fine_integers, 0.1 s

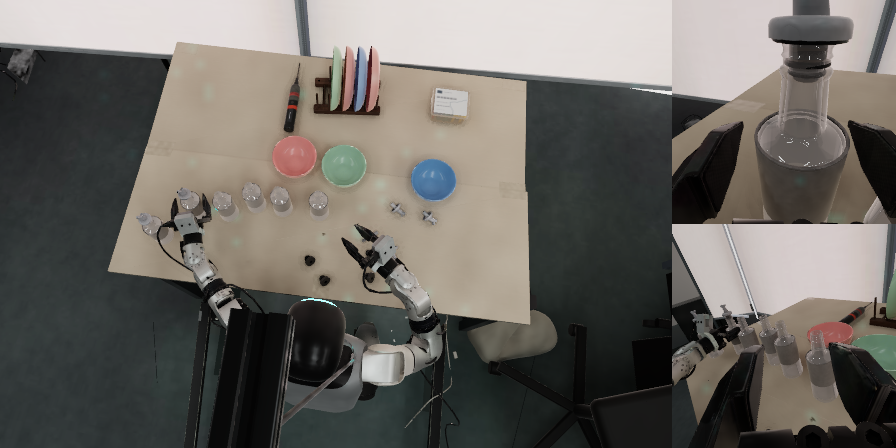R 292 -34 226, 58 82 2, 79 -56 -24, 44. L 361 419 97, 95 30 -2, 30 -95 0, 71. Camera -32 -43 1367, 29 4 -96, 15 -99 0
29188,-3410,22563,-16623,-6182,-14910,4388,36055,41853,9740,-20756,-3236,-20424,7149

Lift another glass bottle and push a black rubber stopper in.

27515,-2564,19910,-17025,-6978,-14969,4413,35044,41369,10145,-20649,-3141,-20662,7190
